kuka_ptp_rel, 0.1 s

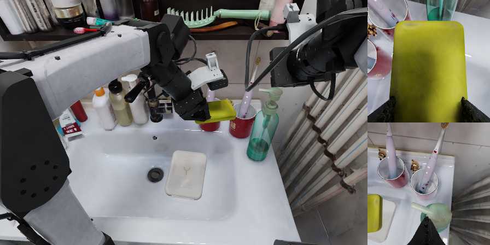R joints -4 71 82 -58 -7 -8, 326 -189 309, 68 8 -73, 12 -99 0, 0. L joints -23 94 86 -57 27 47, 322 -29 211, 15 -55 -82, -97 -23 -2, 54. Camera -73 -10 568, 70 6 -71, 5 -100 -3

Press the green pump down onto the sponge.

R: PTP_REL {A1 -0.25, A2 0.24, A3 0.36, A4 -0.31, A5 -0.30, A6 -0.29}
L: PTP_REL {A1 -0.56, A2 0.53, A3 0.61, A4 0.08, A5 -0.43, A6 -0.61}
L: GRIP(48.1)
